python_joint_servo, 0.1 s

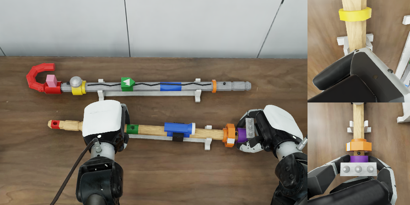R joints -25 -1 -19 -11 -76 10 66, 480 -195 34, 1 47 -88, 100 -6 -2, 36, tips -5 128 181, -7 182 178, -16 123 109, -30 128 112, -51 130 118. L joints -22 -15 0 -7 101 14 -46, 494 76 33, 11 -34 -94, 98 -10 15, 22, tips 46 141 167, 43 180 163, 39 129 100, 54 130 101, 76 130 103. Camera 150 8 844, 46 0 -89, 1 -100 0
right.servo_j([-0.437, -0.019, -0.339, -0.189, -1.325, 0.171, 1.153])
right.gripper.move(0.036)
right.move_thumb(-0.005, 0.128, 0.181)
right.move_index(-0.007, 0.182, 0.178)
right.move_middle(-0.016, 0.123, 0.109)
right.move_ring(-0.030, 0.128, 0.112)
right.move_little(-0.051, 0.130, 0.118)
left.servo_j([-0.388, -0.260, -0.001, -0.129, 1.756, 0.236, -0.804])
left.gripper.move(0.022)
left.move_thumb(0.046, 0.141, 0.167)
left.move_index(0.043, 0.180, 0.163)
left.move_middle(0.039, 0.129, 0.100)
left.move_ring(0.054, 0.130, 0.101)
left.move_little(0.076, 0.130, 0.103)

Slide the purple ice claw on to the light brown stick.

right.servo_j([-0.436, -0.022, -0.341, -0.189, -1.322, 0.169, 1.153])
right.gripper.move(0.072)
right.move_thumb(-0.011, 0.115, 0.183)
right.move_index(-0.008, 0.198, 0.178)
right.move_middle(-0.016, 0.124, 0.109)
left.servo_j([-0.387, -0.261, 0.000, -0.127, 1.756, 0.235, -0.801])
left.gripper.move(0.044)
left.move_thumb(0.048, 0.134, 0.168)
left.move_index(0.045, 0.188, 0.164)
